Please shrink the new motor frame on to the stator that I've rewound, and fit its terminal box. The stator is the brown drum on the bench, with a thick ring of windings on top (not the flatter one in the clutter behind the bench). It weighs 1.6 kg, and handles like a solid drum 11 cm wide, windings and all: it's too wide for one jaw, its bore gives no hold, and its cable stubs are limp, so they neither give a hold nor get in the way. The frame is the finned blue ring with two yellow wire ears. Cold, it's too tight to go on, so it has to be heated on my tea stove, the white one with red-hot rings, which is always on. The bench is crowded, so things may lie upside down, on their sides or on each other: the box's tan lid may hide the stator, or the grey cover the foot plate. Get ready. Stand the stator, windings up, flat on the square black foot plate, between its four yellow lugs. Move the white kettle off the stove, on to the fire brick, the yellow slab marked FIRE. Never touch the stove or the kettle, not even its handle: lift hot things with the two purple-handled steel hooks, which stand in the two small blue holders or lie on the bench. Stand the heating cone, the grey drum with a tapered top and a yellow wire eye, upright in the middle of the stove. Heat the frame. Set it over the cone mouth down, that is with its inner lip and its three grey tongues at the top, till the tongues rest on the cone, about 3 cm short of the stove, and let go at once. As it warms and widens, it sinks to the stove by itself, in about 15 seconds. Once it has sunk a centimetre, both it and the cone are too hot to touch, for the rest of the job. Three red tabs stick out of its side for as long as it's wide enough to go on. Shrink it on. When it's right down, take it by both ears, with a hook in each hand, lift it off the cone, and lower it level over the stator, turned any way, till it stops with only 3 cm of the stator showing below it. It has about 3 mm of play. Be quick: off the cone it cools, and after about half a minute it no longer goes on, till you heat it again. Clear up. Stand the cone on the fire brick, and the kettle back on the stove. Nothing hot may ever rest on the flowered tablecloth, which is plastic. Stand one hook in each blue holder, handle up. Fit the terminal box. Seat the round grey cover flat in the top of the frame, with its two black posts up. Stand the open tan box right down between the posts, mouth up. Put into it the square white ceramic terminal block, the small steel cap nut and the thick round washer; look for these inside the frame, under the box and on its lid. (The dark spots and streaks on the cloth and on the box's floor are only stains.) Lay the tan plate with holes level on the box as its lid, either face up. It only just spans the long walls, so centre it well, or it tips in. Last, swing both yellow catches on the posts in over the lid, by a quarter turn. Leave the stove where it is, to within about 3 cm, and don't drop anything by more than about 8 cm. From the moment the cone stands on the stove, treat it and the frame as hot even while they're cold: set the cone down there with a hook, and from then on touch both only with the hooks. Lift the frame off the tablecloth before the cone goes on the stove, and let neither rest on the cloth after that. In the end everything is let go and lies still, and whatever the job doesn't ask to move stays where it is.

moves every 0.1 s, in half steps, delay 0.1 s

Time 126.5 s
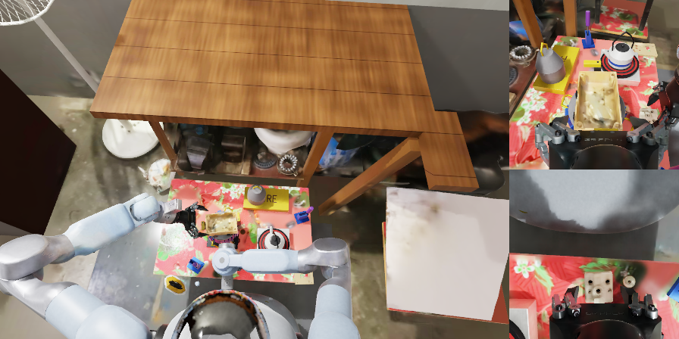C564 R484837292502600507400502500063e568736282 L462796332563577506512498401095e362689269

R500500497500498500460 L464464482498488504460
R500500500500500500460 L462472474496482508463
R500500500500500500460e499488511 L467482460495478509475
R500500500500500500460e500486513 L469488456496474511486e476490430
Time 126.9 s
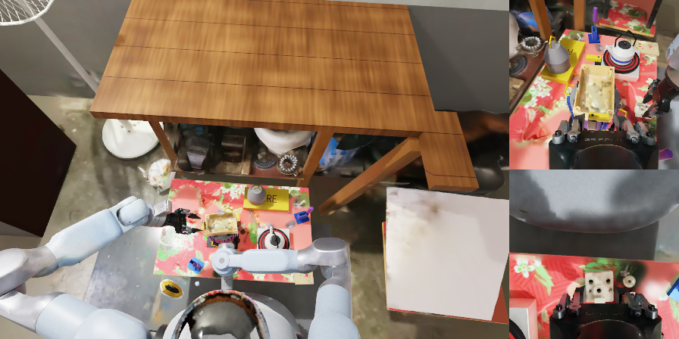C564 R484838292502600507400502500046e568736283 L453790328559580511522496403043e357685259

R501478502 L480498445496472511500e480494435
R500454500 L491506436493470510500
R499414508 L510518431492472509500
R501388512501498502490 L523526432495474509500
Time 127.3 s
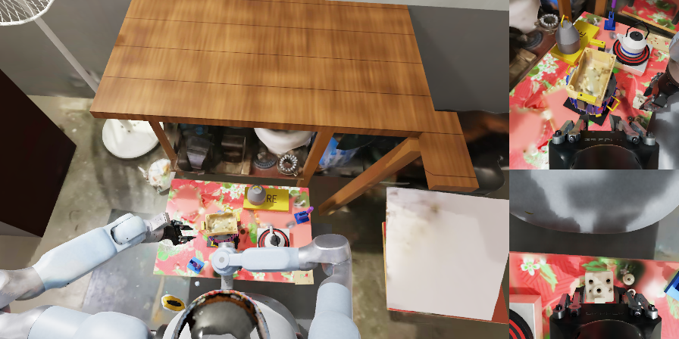C564 R485832292503600506400503499046e568732285 L448791319549585520544496410034e354683248

R499372518e519424548 L536534429495476506500
R501370517502496503490e516412553 L545538430496480505500
R500372533504494502490 L550542434496482505500
R495378536501494502490 L550542434494482505500
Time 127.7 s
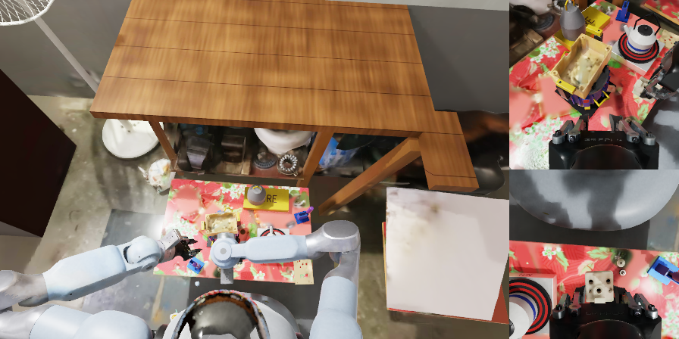C564 R486808295503600507400503497046e571719293 L453797308539588527560498420034e355686250

R477408568501494502490e484416545 L552542437495482504500
R465438592501494502490e467414548 L551542438495482504500
R459470615 L546550439495484504500
R458490616502498499490 L543556447497486502500
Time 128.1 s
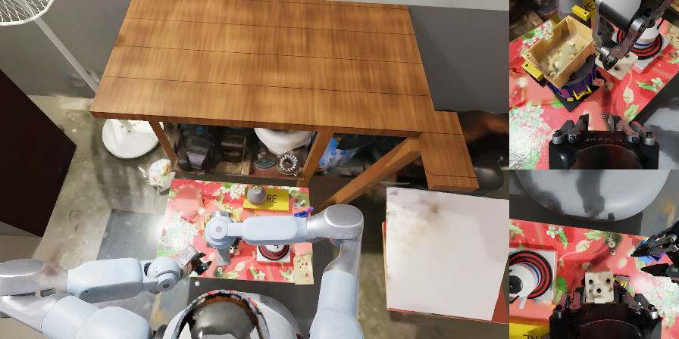C564 R481791308501600507400502492046e568705301 L462806297532590531571499430034e360697260

R455502613502498499490e439454529 L529570460497490502500
R457504611502498499490e434448528 L517582469497492502500
R480514576 L503588485
R497524535 L497588490
